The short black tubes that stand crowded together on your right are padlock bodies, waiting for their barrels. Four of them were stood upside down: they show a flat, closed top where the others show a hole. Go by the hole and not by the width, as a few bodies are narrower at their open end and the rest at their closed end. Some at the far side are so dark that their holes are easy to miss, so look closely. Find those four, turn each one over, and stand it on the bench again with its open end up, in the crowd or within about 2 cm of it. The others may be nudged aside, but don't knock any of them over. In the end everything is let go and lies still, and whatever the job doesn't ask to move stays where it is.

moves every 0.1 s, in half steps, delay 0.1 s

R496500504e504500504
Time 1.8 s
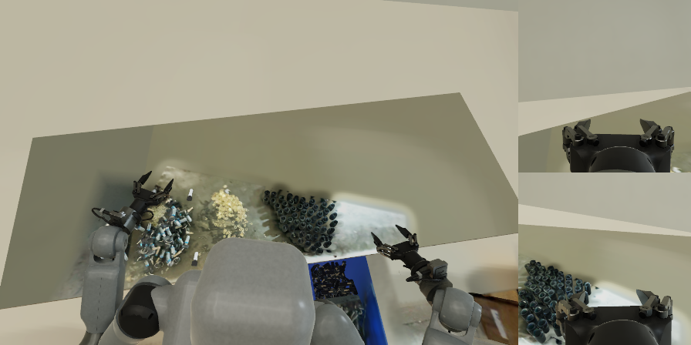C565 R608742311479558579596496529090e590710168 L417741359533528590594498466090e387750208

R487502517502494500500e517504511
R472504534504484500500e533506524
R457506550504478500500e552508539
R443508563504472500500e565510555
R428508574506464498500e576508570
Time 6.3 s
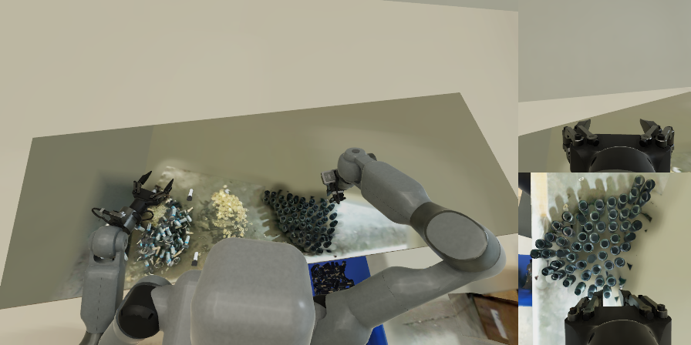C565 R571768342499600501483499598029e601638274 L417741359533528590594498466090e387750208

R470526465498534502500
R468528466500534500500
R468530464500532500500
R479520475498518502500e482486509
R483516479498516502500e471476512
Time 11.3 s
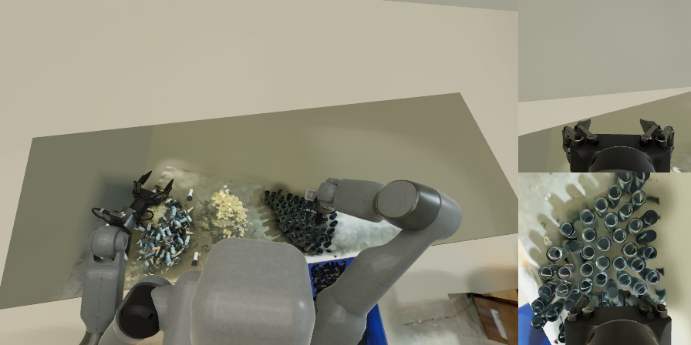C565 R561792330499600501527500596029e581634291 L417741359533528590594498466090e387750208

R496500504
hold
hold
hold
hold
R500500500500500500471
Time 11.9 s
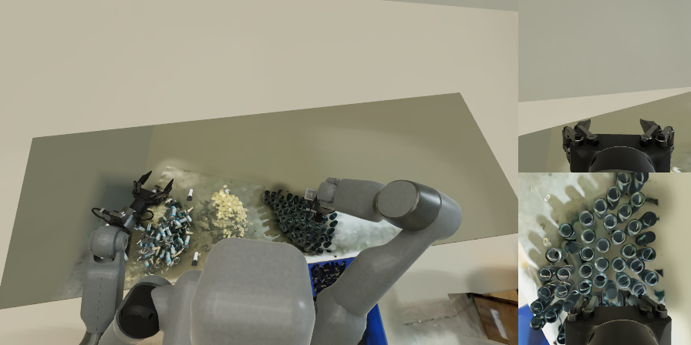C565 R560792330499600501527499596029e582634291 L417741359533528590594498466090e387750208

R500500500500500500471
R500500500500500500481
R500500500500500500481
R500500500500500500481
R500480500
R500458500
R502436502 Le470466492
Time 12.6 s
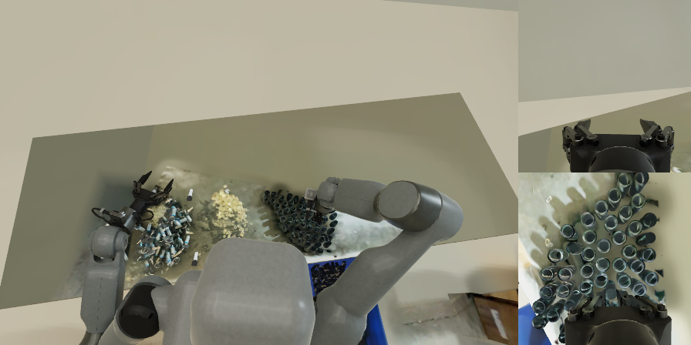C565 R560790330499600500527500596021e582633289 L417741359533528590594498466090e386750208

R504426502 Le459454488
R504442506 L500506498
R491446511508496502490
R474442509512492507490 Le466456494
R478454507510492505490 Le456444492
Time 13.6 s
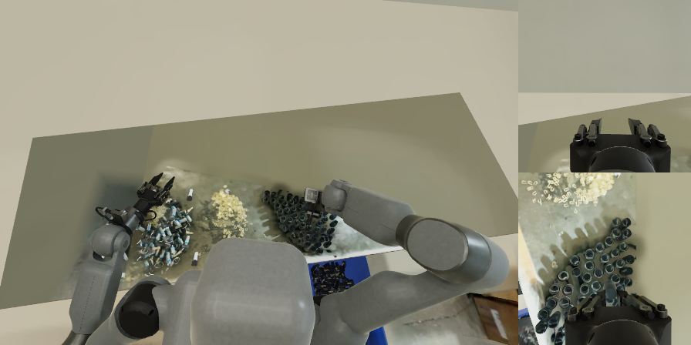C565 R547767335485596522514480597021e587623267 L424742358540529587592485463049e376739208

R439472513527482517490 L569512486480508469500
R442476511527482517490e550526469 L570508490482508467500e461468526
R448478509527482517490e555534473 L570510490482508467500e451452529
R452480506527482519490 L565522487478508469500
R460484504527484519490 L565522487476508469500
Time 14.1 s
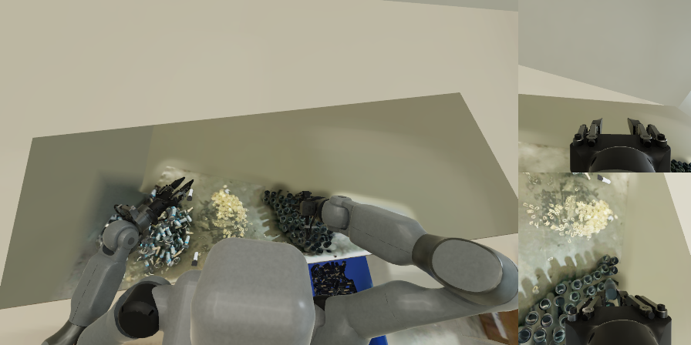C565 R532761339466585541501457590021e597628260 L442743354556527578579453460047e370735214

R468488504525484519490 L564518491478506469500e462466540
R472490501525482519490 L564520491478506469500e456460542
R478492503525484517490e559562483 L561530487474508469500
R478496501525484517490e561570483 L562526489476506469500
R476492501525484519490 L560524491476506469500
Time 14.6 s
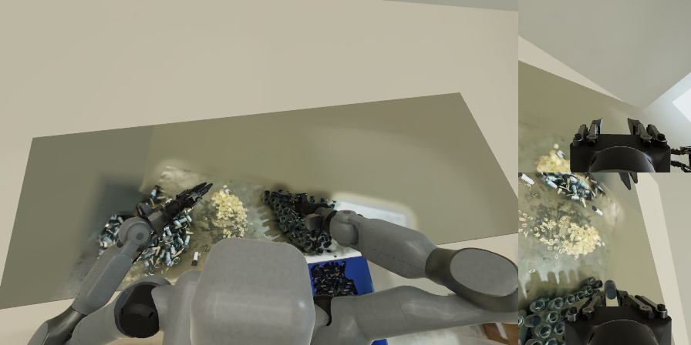C565 R524757341446566553494435575021e609639256 L460744351570521568557427463047e365734223

R482496501523484519490 L562524489474506469500e488502543
R484496503525484519490 L560526491474506469500e494510540
R484498505525484517490e548588492 L562530489474506469500
R484500503525484517490e547596488 L558532493474504471500
R482492509525484521490 L558530493474506471500
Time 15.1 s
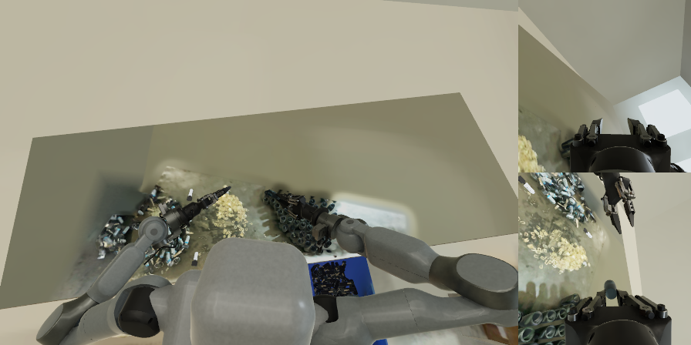C565 R517754342427540555494416553021e621658256 L480745348582507557526407474047e368743232

R482496507525484519490 L558530491474506469500
R484498507525484517490 L556534491472504471500
R484500503523484517490e510560530 L556536491472506471500
R486502503523484515490e500546544 L554536491473506473500
R492506500512492509490 L528538499479502485500e509510512
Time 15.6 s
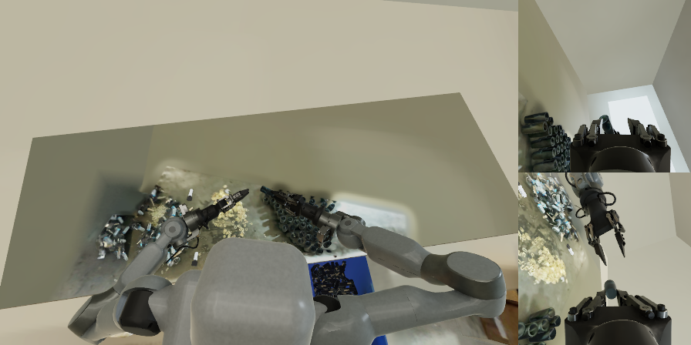C565 R513750344415516550501405532021e625673259 L496746345586492550499401486047e378755236

R494512498504494504490 L522534505484500493500e501504516
R492502498506494504490 L523532513486498497500
R492502500506494502490 L525532511486498497500
R492504498504496502490 L517534511486498499500
R494502498 L504534508486496501500
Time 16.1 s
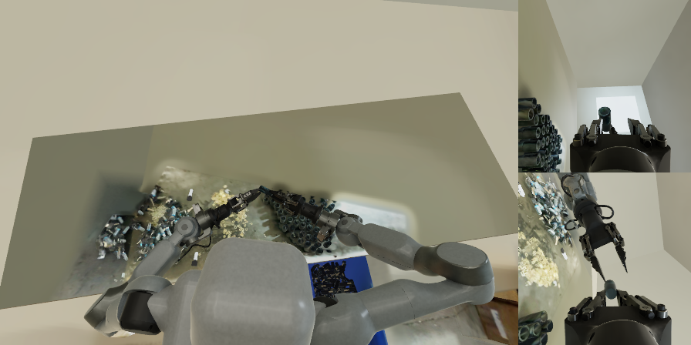C565 R511751344412509547504404526021e624677265 L505746345587486547488401492047e384761241

R496504496 L501532510488496503500
R498502496 L501530512490496505500e489492513
R496502496 L501528512490496505500e487492515
R496502496 L499528510490496505500
R496502496 L497526510490496503500
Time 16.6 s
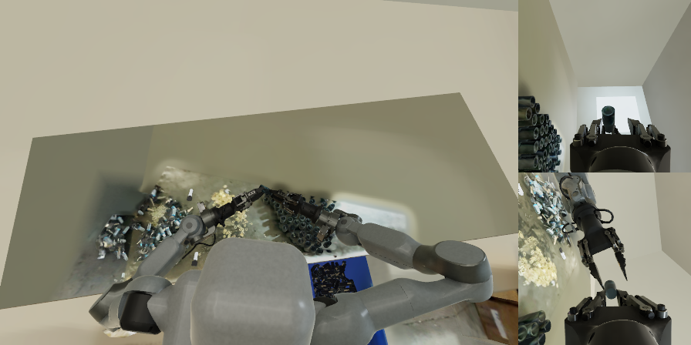C565 R511751344412508546504403525021e624677266 L509747347587486547488401494047e386763245

L497526510490496503500
L495526510490496503500
L494526508490496505500
L492528506490496505500
L490528505490496503500
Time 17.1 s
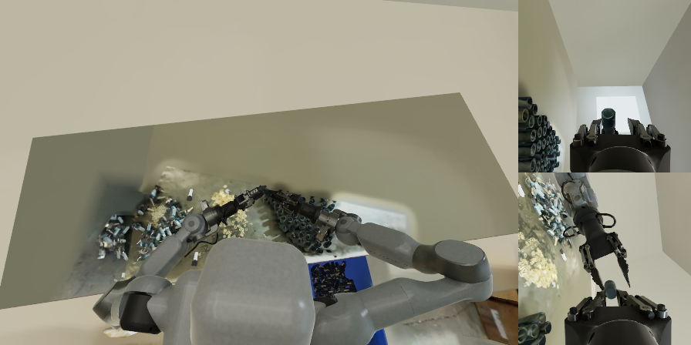C565 R511751344412508546504403525021e624677266 L511747348587486547488401494047e387764246

L488528505490496503500
L488528505490496503500
L488528505492496504500
L488528505492496504500
L490524501492496504500
L494516500494498502500
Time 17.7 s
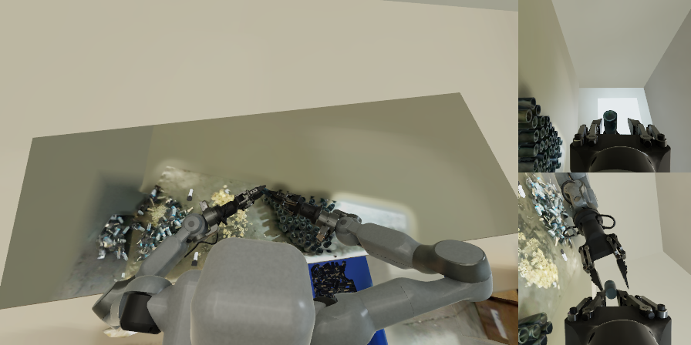C565 R511751344412508546504403526021e624677267 L510749349586488549489401497047e387764246

L498506500
L498504502
hold
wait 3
L498502500500500500487
L500504500500500500487
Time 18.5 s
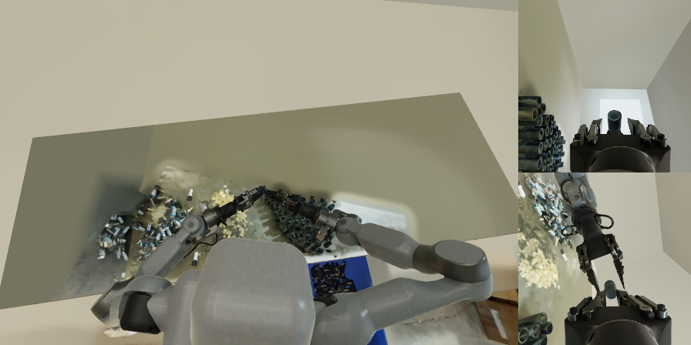C565 R511751344412508546504403526021e624677267 L510750349586489549489401498044e386763245

L500502500500500500460
L500500500500500500464
L502500498500500500476
L502500498500500500478
L500500498500500500478
L500500498500500500478
R500500500502500500514
R502500500502500500510
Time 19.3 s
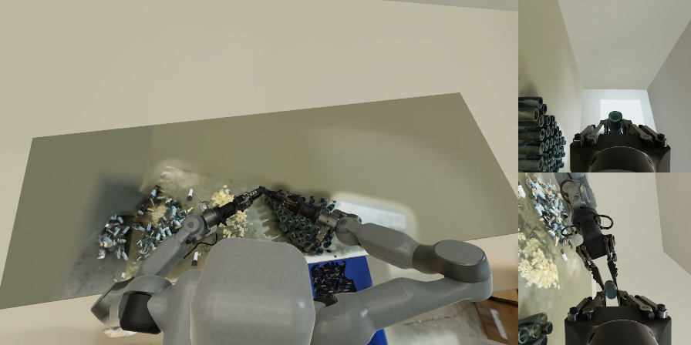C565 R511751344412508546504403525021e624677266 L510750349586489549489401498024e386763245

R502500500500500500507
hold
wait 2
R521500489
R539496480
R545498484491506490500 L502504500506502506490
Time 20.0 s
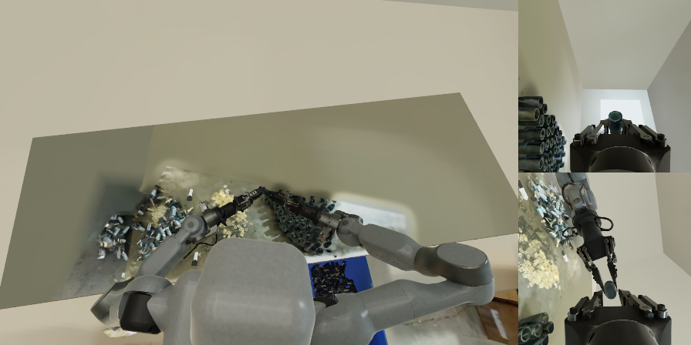C565 R513751342411509545504403526029e625677263 L510750349586489549489401498024e386763246

R539498488483510483500 L502508498511504509490
R522484493481512481500 L500514498517506517490
R508482502481514477500e490434460 L500522496521506525490
R500484502481512475500 L502522496523508527490
R500492496479508473500 L504520494523510527490e472476536
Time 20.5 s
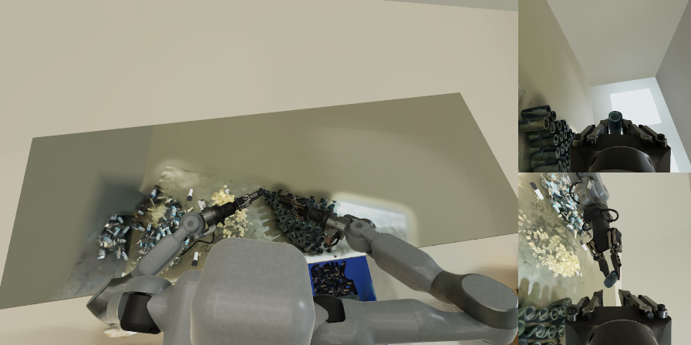C565 R520753340421535550490412546029e625667246 L510755347590498544507402482024e382760250

R502500492476508471500 L502520496525508527490e470474538
R502502492474508469500 L502520494525508527490
R500502492474508469500 L504518492523510525490
R500500494476508471500e457432516 L504518494525510525490
R500502494476506471500e459444518 L504520494525508527490
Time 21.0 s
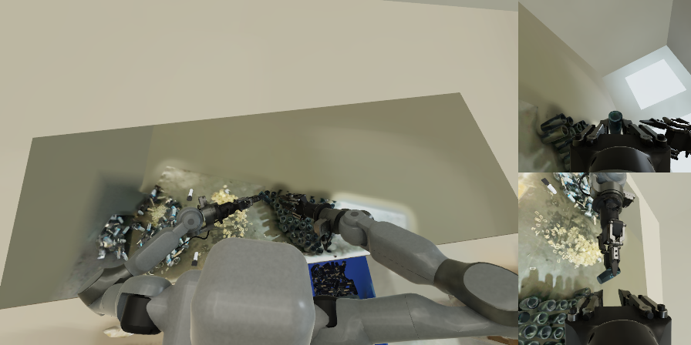C565 R522755338439565545476431568029e614644252 L511761346592512538528413459024e377755258

R498498496477508473500 L504520492523508527490
R498500496476508471500 L504518492523510527490e480474535
R502506496476508471500 L504518494525510527490e480472537
R506512494476508471500 L504518494525508527490
R507516490474508471500 L504518492525508527490
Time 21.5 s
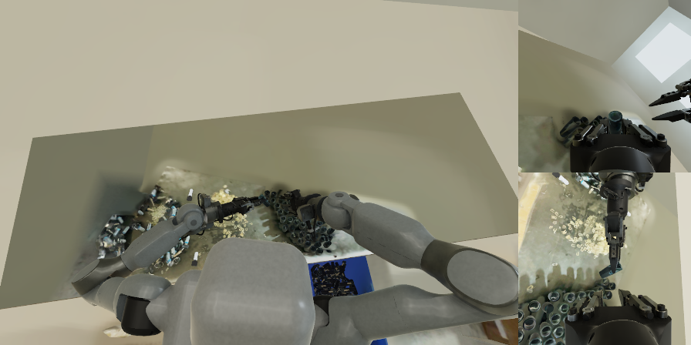C565 R523756336460586532471455585029e600631260 L511767344589527535544435439024e373750265

R517530479474508471500 L504518492525510527490
R527544473474508471500 L504518492523510527490
R530554464477508475500 L504518494521508523490e490478533
R532556462481506477500 L504514494519506519490e490476533
R530552462481506481500 L502512494515506517490
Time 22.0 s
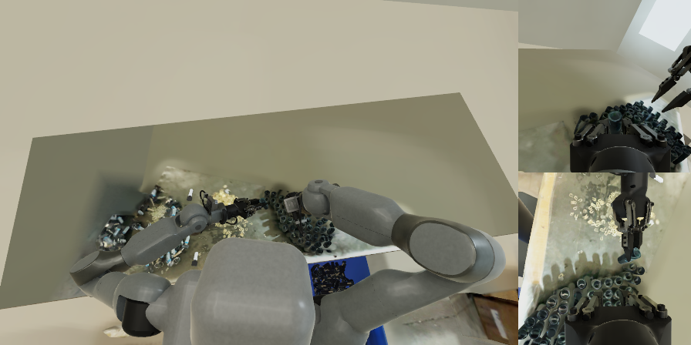C565 R529765330481597516471479593029e586624271 L512772343585539536551458425024e372747270

R528552463481506483500 L504510492515506517490
R530556462483506481500 L502512496517506517490
R532556460483506481500 L506512494517508517490e498482530
R521556473487502489500 L504516494519508521490e498480536
R511556485492502494500 L502520494523508525490
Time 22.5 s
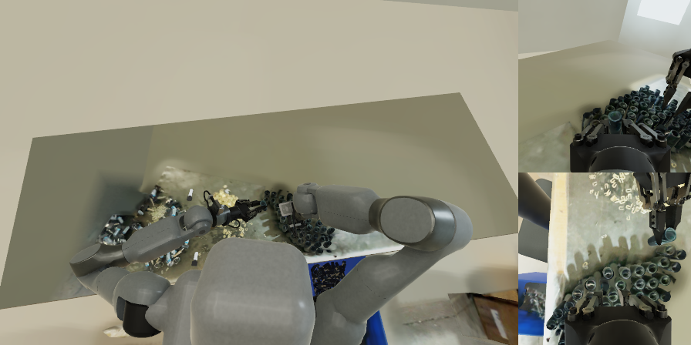C565 R536778321497600503475497597029e578625283 L512777341579547538552479417024e372744276

R505536490 L510530495519508521490
R502514494 L516532497513506515490
L512532503509502512490e512494533
Re508506502 L506522504506502506490e504484532
Re508506502 L506518506
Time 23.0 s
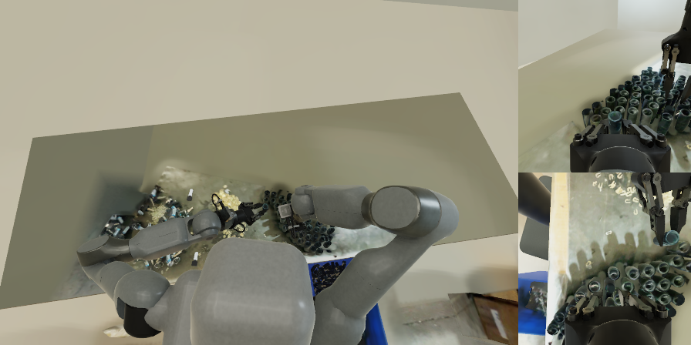C565 R538783320499600500476500597029e576629289 L514784341574553542550499413024e374743283

L504520508
L506516506
L506512504e503488522
L506512504e501484524
L502512506
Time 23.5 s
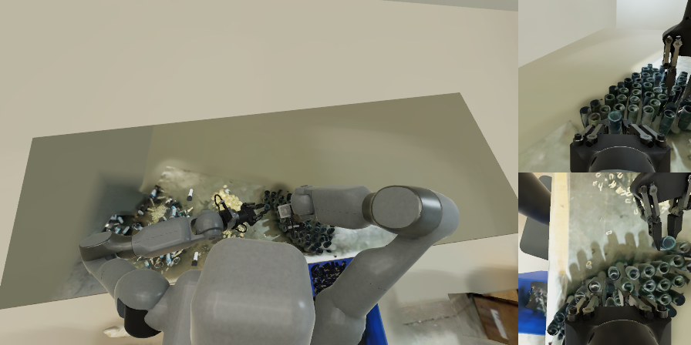C565 R537783320499600500476500597029e577629289 L516787341574553542549500413024e375742286

L500512506
L504510506
L502508506e503490518
L502504504e501488516
L498502504
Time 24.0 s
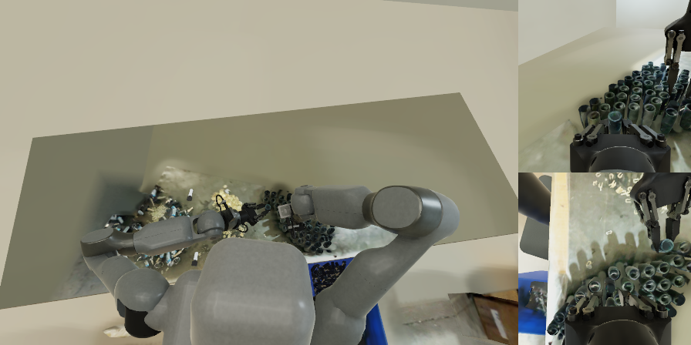C565 R537783320499600500476500597029e577629289 L517789342574553542549500413024e375741289

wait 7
R500504500 L500502500
R500508500 L500502500
R500510500 L502504502
R500510502 L502504502
R500508502 Le501488516
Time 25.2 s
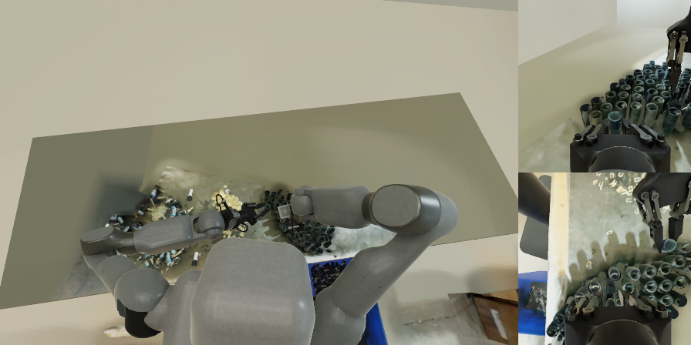C565 R537785320499600500476500597029e577630290 L516790343573553542550500413024e375740289

R502508502 L502502500e501484520
R502510500
R502510500 L502504500
R502512500 L502504500
R502508500
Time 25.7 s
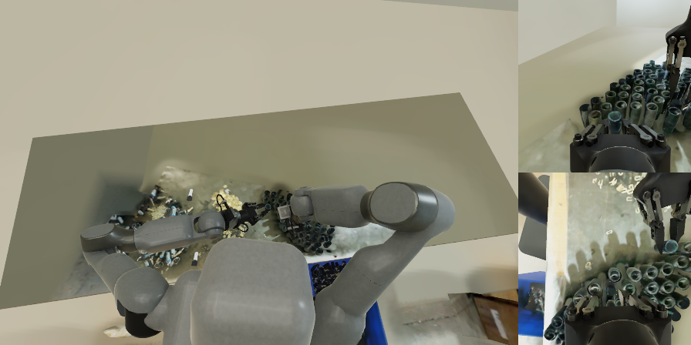C565 R537787320498600500476500597029e577632292 L517790343574553542550500413024e375738292

R502508500 L502502500e501490514
R502510500 L502502500e503488516
R502512500 L502504502
R502510500 L502504502
R502508500
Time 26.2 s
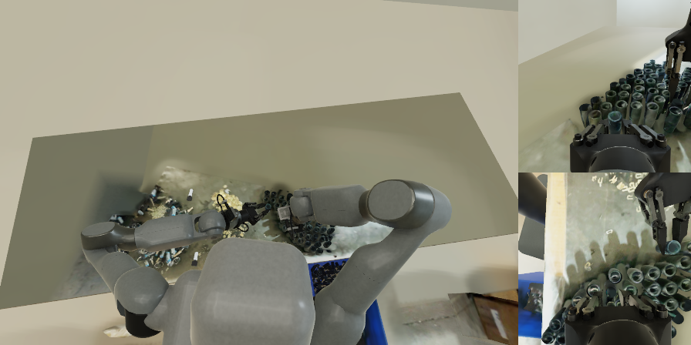C565 R537789320498600500476500597029e577633293 L517791343573553542550500413024e376737293

R502508502 L502502498
R502510502 L502504500
R502510500 L504504500e503488516
R502512500 L502502502e503486518
R502508500 L502502502
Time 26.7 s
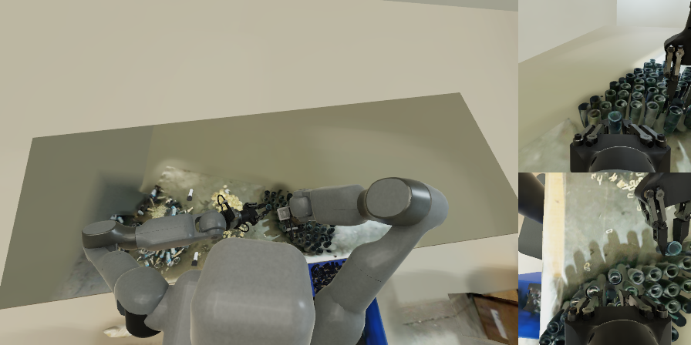C565 R537791320498600500476500597029e577635295 L518791343574553542550500413024e376737294

R504504500 L500506500
L500508500
L500508500
L500510498
L502510498
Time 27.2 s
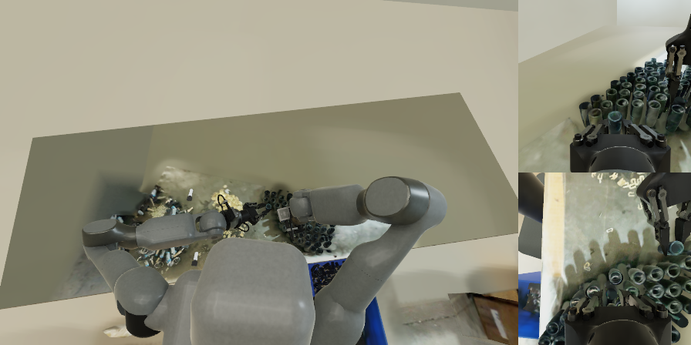C565 R537792320499600500476500597029e577635295 L518792344573553542550500413024e376736295

L502514496
L500512496
L498512494
L500500500500500500490
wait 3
R500500500500500500471 L500502500500500500514
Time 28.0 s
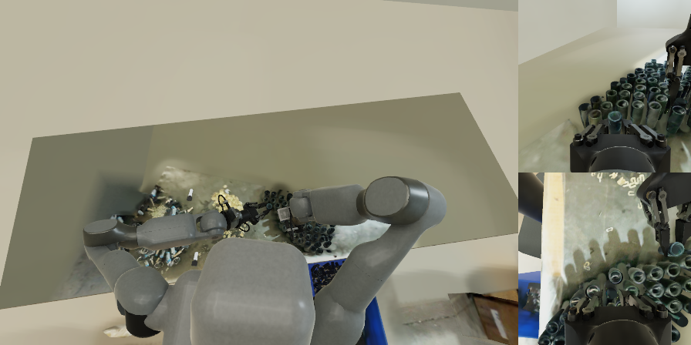C565 R538792320499600500476500597029e577635296 L518792344574552543550501413024e377737295

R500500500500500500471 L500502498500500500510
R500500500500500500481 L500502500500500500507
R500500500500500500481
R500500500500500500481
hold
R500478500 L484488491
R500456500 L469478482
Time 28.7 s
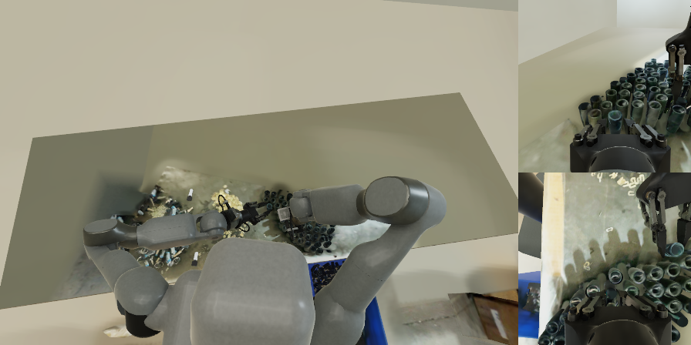C565 R538791320499600499476501597020e577633293 L517792344574552543550501413032e375735294

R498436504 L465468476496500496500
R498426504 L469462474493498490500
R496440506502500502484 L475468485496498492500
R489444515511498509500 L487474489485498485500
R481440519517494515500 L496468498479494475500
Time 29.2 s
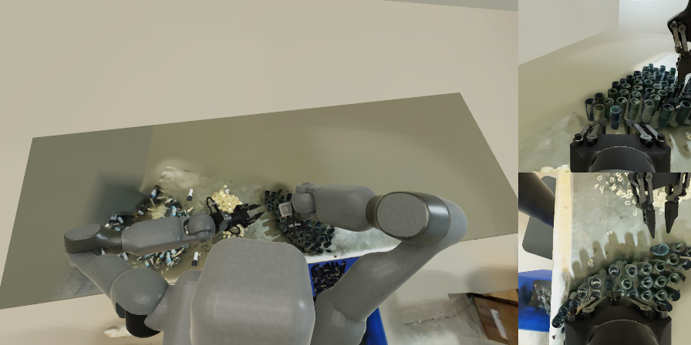C565 R537777320498600500475499597000e578626284 L510786339576550541551493414032e368730289

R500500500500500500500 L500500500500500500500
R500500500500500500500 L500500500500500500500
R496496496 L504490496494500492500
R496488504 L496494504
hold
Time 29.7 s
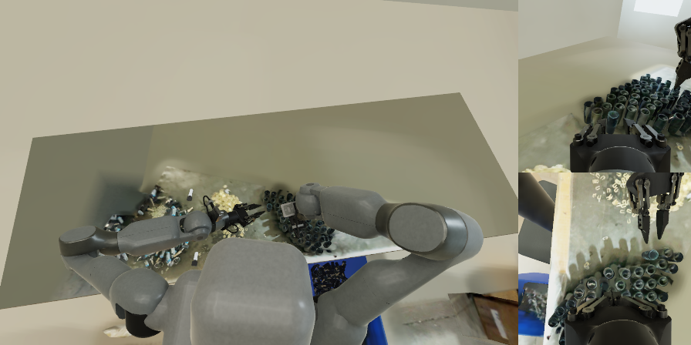C565 R536773321494600504473494596000e581624278 L510783339579547539551484416032e366728287

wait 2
R500504500500494500525
R502510498500486498525
R504516496498480498520
R504520494496476496506
R506520494498476496500
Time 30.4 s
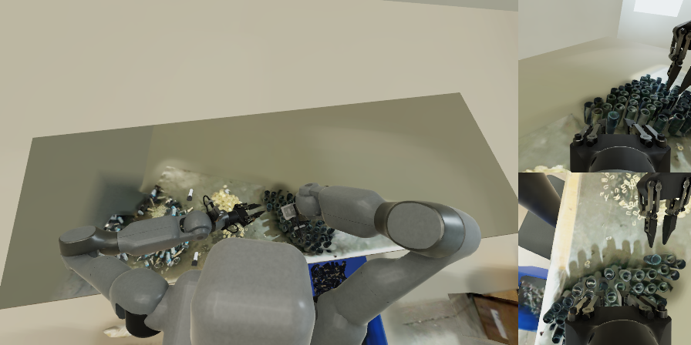C565 R536775321494600503460495592025e580625280 L510783339579547539551484416032e366728287

R506522494498476496500
R506522494498476496500
R504520494498476496500
R502514496498486498500
R502512496498490498500
